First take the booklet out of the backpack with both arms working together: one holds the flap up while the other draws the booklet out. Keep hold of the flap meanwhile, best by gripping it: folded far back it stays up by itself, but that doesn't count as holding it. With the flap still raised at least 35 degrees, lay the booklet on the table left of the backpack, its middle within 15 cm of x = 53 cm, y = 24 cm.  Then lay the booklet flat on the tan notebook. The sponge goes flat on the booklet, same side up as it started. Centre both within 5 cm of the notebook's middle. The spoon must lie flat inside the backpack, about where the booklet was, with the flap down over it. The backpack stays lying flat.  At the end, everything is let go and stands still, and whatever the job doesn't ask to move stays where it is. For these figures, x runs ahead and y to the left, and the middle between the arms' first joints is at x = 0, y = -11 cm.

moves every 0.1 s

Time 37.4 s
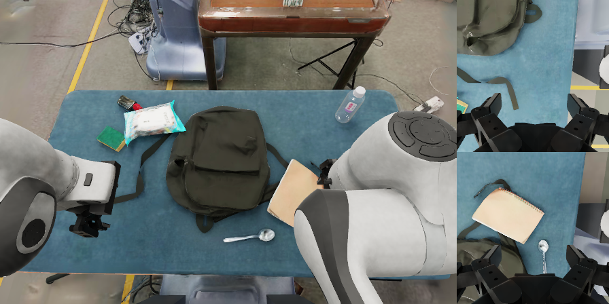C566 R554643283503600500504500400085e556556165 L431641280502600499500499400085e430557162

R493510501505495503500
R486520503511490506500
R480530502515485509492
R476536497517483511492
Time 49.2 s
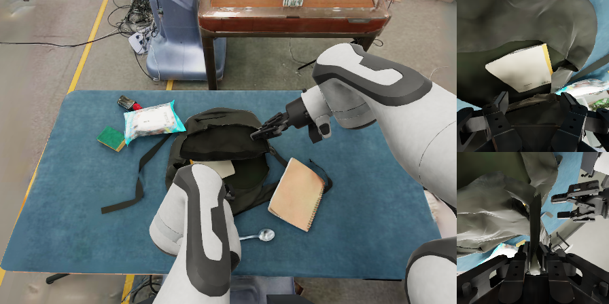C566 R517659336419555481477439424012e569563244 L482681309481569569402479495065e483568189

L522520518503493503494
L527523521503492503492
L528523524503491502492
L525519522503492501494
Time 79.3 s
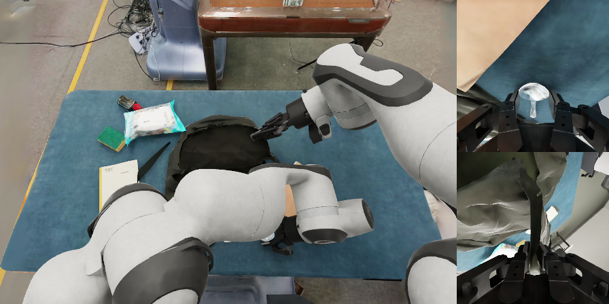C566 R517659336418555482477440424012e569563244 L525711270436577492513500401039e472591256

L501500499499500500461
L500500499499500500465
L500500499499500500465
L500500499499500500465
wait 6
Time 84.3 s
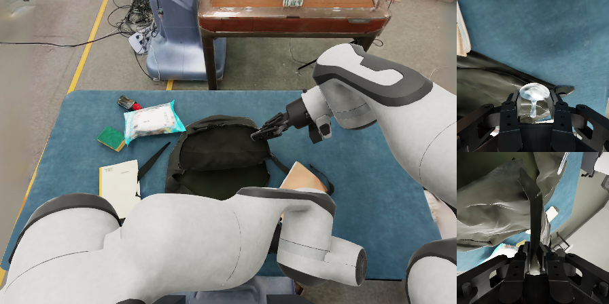C566 R517659336419555482477440424012e569563244 L513697273441575530453499412036e460570244

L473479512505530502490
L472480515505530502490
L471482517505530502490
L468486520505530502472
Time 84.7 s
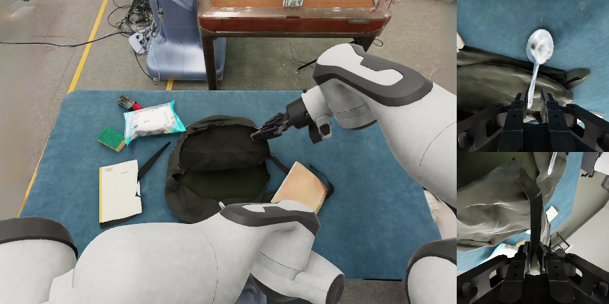C566 R517659336419555482477440424012e569563244 L506695277452575546431499428015e454562235

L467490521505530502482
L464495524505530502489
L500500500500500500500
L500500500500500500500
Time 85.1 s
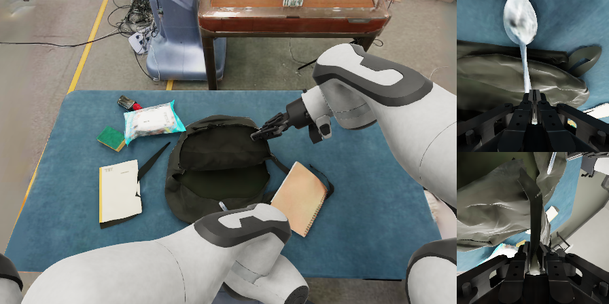C566 R517659336419555482477440424012e569563244 L498696281461575554419500441002e449557228

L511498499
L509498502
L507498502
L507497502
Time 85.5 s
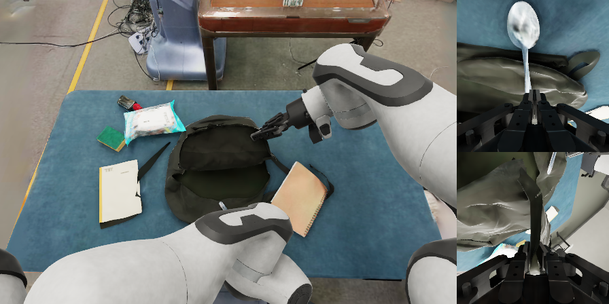C566 R517659336419555482477440424012e569563244 L499696280461575553420500441002e450557229

L512502499506501504515
L516505497509501506515
L519508495511500507512
L518509496509499505500
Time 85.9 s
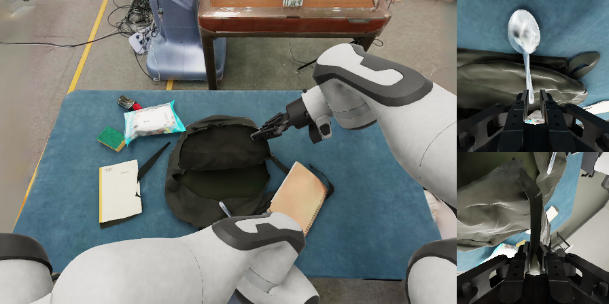C566 R517659336419555482477440424012e569563244 L501697278458570558418498442017e453560232

L515509498509498504516
L512508502508497503516
L511506504509497503516
L512506503509498503508
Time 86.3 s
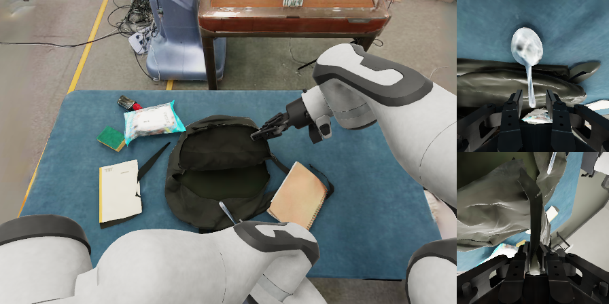C566 R517659336419555482477440424012e569563244 L504699276454565560419497441032e458564237

L512505502509498503500
L513505501509498503500
L511504502508498503500
L509502504507499501500
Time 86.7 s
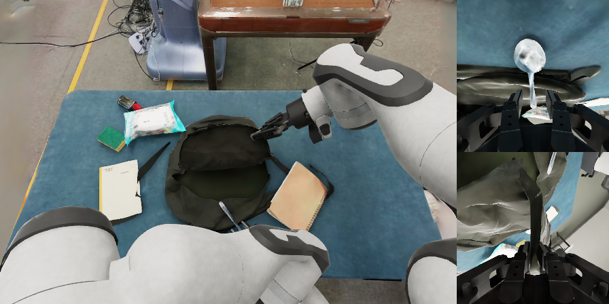C566 R517659336419555482477440424012e569563244 L506701275451561563420497441032e462568240

L507501506506499500500
L506499507506499500500
L505497507506499500500
L505497506505499499500
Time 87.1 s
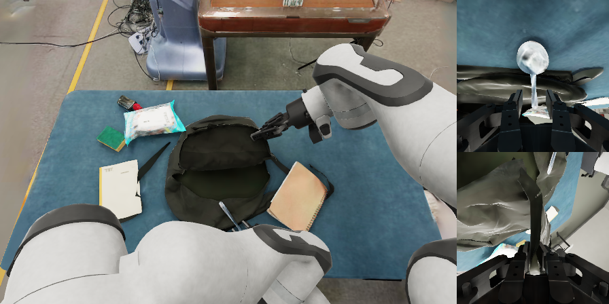C566 R517659336419555482477440424012e569563244 L506701276451559564420498440032e463569241

L505498503504499499500
L503499502
hold
hold
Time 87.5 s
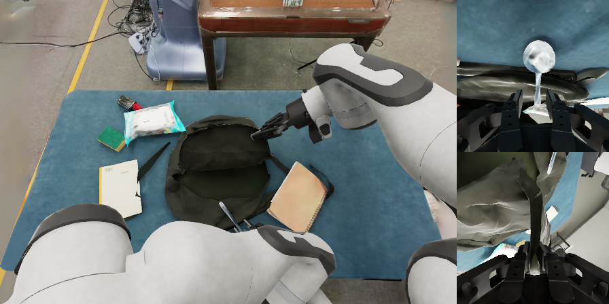C566 R517659336419555482477440424012e569563244 L507701276451558565420500439032e464570241

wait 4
L499504501499500499500
L499508502498500499500
L499511503497500498500
L499510502497500498500
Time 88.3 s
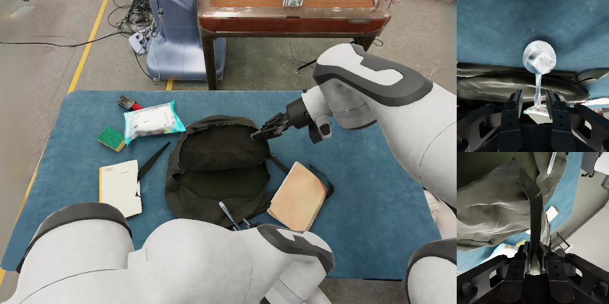C566 R517659336419555482477440424012e569563244 L507702277450557565420500439032e465571242

L500512501497500498500
L500512501497500497500
L501511501497500497500
L501512501497500497500
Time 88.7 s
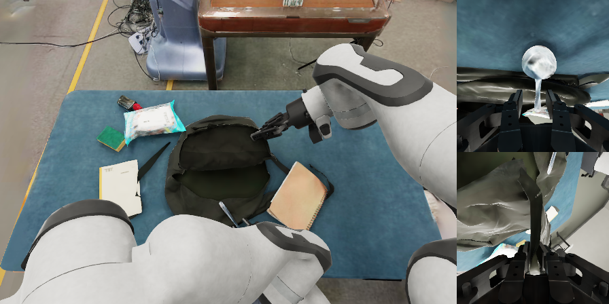C566 R517659336419555482477440424012e569563244 L506704278450558565420500439032e465572243

L501512501497500497500
L501510501497500497500
L501508500497500498500
L502506500498500498500
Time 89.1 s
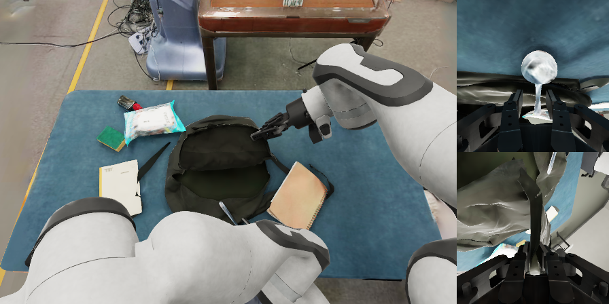C566 R517659336419555482477440424012e569563244 L506705278451558565420500439032e465573244

L502505500498500498500
L502504500498500498500
L501504499498500498500
L501503499
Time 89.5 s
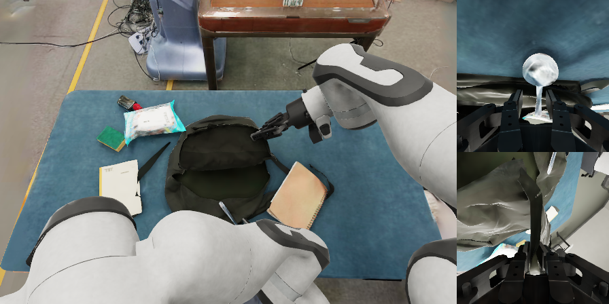C566 R517659336419555482477440424012e569563244 L506706278451559564420500440032e465573245

L500502500
hold
hold
hold
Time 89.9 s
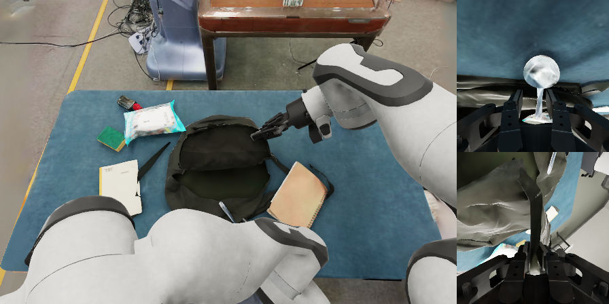C566 R517659336419555482477440424012e569563244 L506707278452560563421500439032e465573245

hold
hold
hold
hold
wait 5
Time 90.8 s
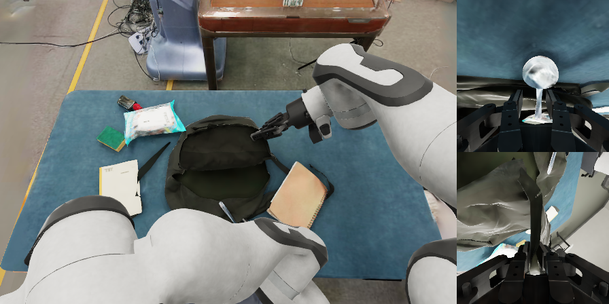C566 R517659336419555482477440424012e569563244 L506707278452561563420500439032e465573245

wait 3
L498499500
L497500499
L496500498
L496500498
L497499498
L498499499
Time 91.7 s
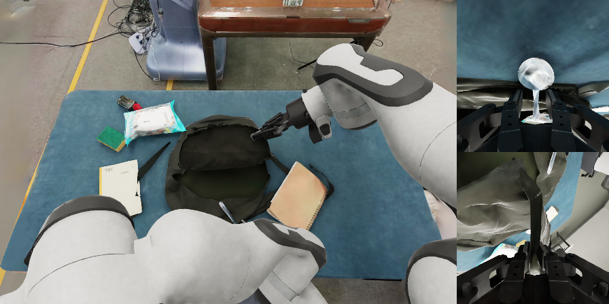C566 R517659336419555482477440424012e569563244 L505707277452560563420499440032e465573245

L498499500501499499468
L499498500501499499468
L499498500501499499471
L498499500500499499481
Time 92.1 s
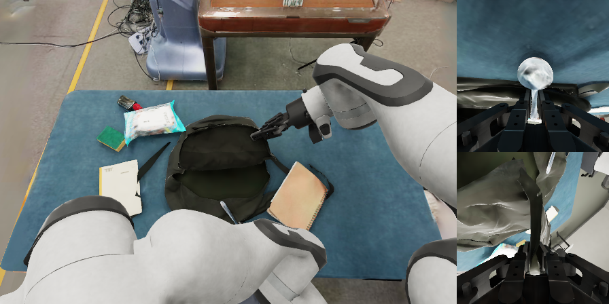C566 R517659336418555482477440424012e569563244 L506707277452560563420500440009e465573245

L498499500500499500490
L498499500500499500493
L498500500500499500493
L499500499500500500493
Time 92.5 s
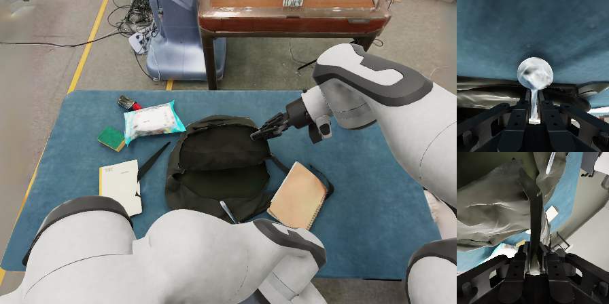C566 R517659336418555482477440424012e569563244 L505707277452560563420500439008e464573245

L499500499
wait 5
L500493500
L500485500
L500478500
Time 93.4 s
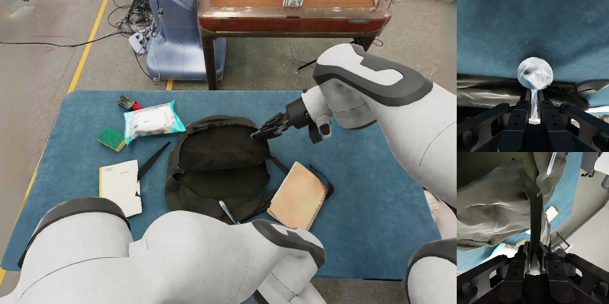C566 R517659336418555482477440424012e569563244 L505706277452560563421500439008e464572244

L501473500
L501478500
L501485500
L500492499
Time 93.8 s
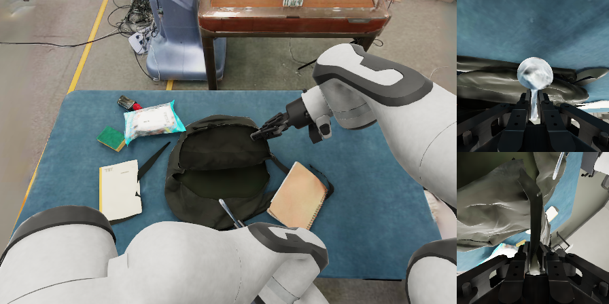C566 R517659336418555482477440424012e569563244 L505700278452560564421503439008e461568240

L500497498498501502493
hold
hold
hold
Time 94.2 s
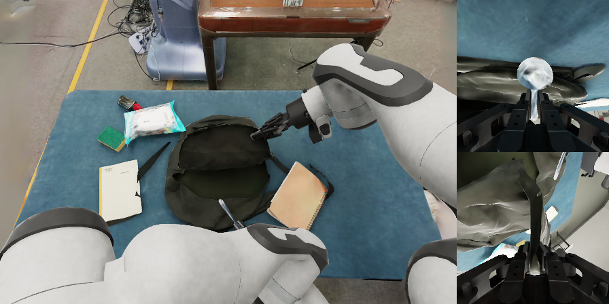C566 R517659336418555482477440424012e569563244 L505700277452560563421500439008e461567240

hold
hold
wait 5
L491497511497505499493
L480494521494510497493
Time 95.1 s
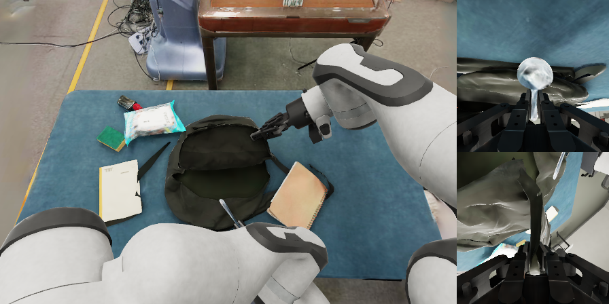C566 R517659336418555482477440424012e569563244 L505700278453563563420499441008e460566239

L477493522495511497493
L468489528496513497493
L465488529496516497493
L472490521497514498493
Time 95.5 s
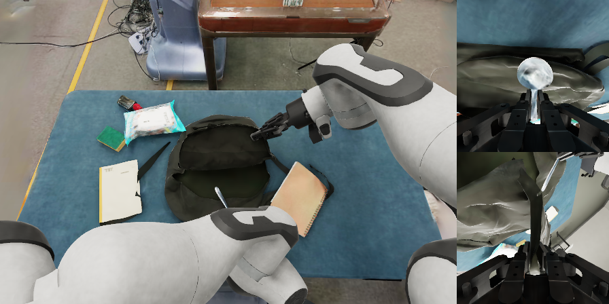C566 R517659336418555482477440424012e569563244 L499699286462569562415499448008e452561235

L471491524497514498493
L472493527497514498493
L478495522498512499493
L476499527498510500493
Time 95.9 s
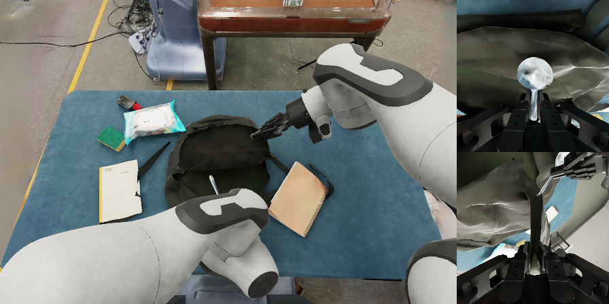C566 R517659336418555482477440424012e569563244 L491696295472573563409500459008e445556229

L478502531498510500493
L484503525499508500493
L484506530499508499493
L486508535499508499493
